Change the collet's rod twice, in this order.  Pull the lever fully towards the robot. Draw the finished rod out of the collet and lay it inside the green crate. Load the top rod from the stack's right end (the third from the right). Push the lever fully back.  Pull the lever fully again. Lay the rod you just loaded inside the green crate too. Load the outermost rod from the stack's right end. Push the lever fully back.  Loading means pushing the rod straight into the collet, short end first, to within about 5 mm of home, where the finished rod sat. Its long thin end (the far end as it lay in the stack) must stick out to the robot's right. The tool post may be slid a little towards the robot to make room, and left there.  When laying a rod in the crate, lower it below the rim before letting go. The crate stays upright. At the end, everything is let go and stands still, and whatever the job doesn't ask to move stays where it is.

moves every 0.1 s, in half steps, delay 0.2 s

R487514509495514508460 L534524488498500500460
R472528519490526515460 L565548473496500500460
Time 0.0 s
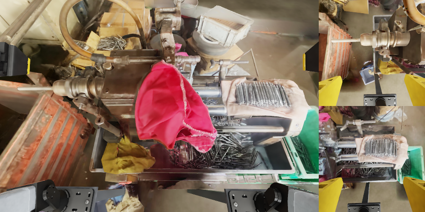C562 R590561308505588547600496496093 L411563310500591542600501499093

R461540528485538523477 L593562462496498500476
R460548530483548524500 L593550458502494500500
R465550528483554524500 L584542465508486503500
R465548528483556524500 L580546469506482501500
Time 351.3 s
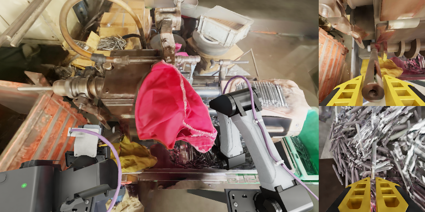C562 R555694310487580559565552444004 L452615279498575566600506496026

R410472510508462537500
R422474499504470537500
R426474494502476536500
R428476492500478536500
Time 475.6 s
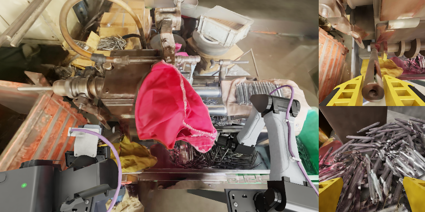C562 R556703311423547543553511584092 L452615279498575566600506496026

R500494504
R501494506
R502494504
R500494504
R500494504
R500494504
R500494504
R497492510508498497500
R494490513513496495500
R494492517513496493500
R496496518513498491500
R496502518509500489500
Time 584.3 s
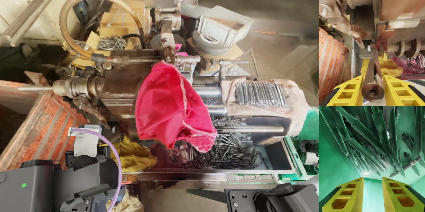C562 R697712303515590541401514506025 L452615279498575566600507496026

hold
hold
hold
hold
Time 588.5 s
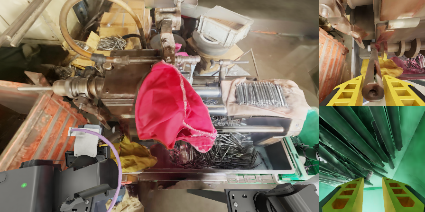C562 R682716301496591541400494504025 L452615279498575566600507496026

R494504497
R494504497
R494504497
R494504497
R494504497
R494504497
R494504497
R494504497
R496504500
hold
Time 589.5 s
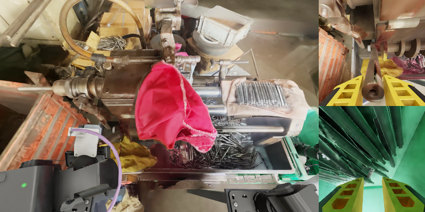C562 R681717301496591541400494504025 L452615279498575566600507496026

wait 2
R500510498
R500518498
R500522498
R502526498
R496532496
R489538493
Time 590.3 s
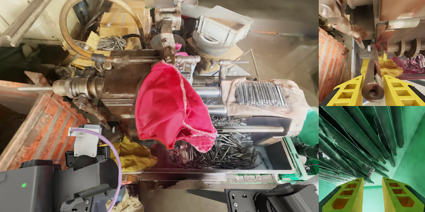C562 R683716302497591542400495504025 L452615279498575566600507496026

R479546488497500506500
R475550485497500508500
R472550485497500508500
R472548485497500508500
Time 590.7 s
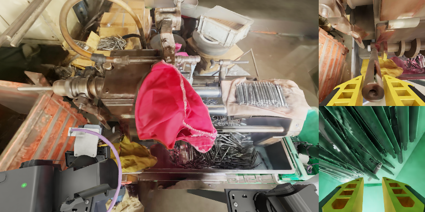C562 R685715303499591542400497504025 L452615279498575566600507496026

R473544485497500506500
R475544485497500506500
R475544485497500506500
R475544485497500506500
R475542485497500506500
R477542485497500506500
R477536487497500506500
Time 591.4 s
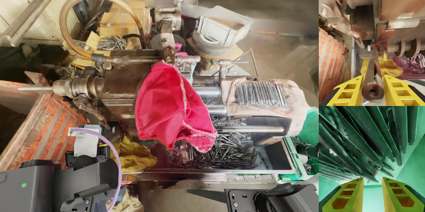C562 R684717302498591542400496504025 L452615279498575566600507496026

R485528490
R489524491
R489524491
R487524490
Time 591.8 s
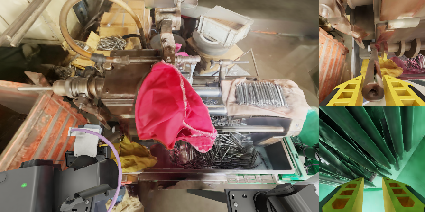C562 R683719302497591542400495504025 L452615279498575566600507496026

R485524490
R485526490
R485526490
R485526490
R483526490
R483526488
R483526488
R483526488
R483526488
R483526488
R485524490
R491516493
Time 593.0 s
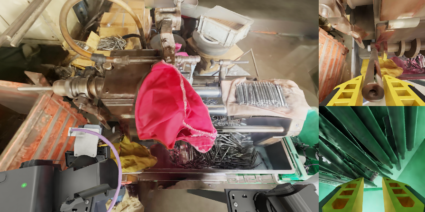C562 R683719302497591542400495504025 L452615279498575566600507496026

R498504498
hold
hold
hold
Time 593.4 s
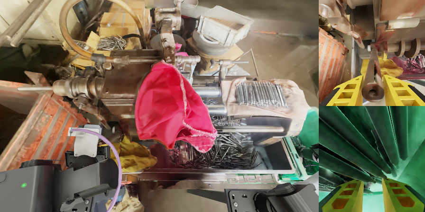C562 R681722301496591541400493504025 L452615279498575566600507496026

R502504498
R500508498
R500508498
R498506498
R498506498
R498506498
R498506498
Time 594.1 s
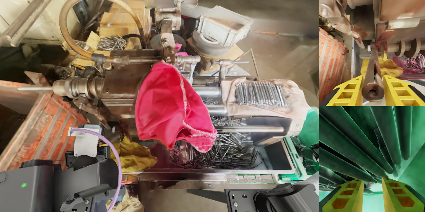C562 R681722301496591541400494504025 L452615279498575566600507496026

R496506498
R496506498
R496506498
R496506496
R496506496
R496506496
R496506498
R496506498
R492510497498500502492
R489514495498500502492
R489514495
R489514493
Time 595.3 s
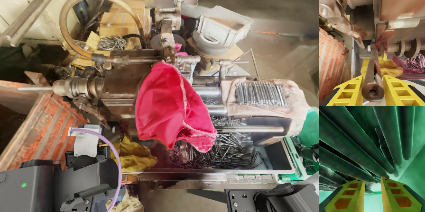C562 R682722301496591542400494504017 L452615279498575566600507496026

R489514493
R489514493
R489514493
R489514493
R489514493
R489512493
R489512493
R489512493
R489512493
R489512493
R489512493
R489512493498502502495
R489512493498502502495
R487512492498502504493
R485512490498502504494
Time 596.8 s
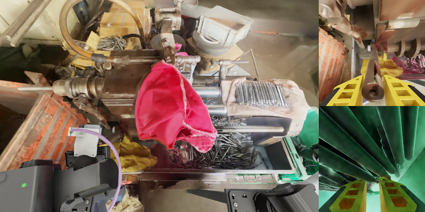C562 R682722301497591542400494504014 L452615279498575566600507496026

R485512492497500506495
R483512490495500506495
R481512490495500506500
R481512492495500506500
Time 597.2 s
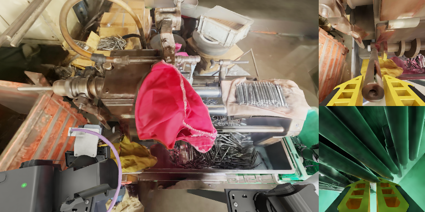C562 R683722301498590543400496504004 L452615279498575566600507496026

R481512492495500506505
R481512490495500506500
R481512490495500506500
R481512490495500506500
R481512492495500506500
R481512490495500506500
R481512490495500506500
R481512492495500506500
R481512490495500506500
R481512490495500506500
R481512490495500506500
R481512492495500506500
R481512490495500506500
R481512490495500506500
R500478500
R519444506498500502500
R523434509
R525424511
R536410516
R552398522
R562400525501500490500
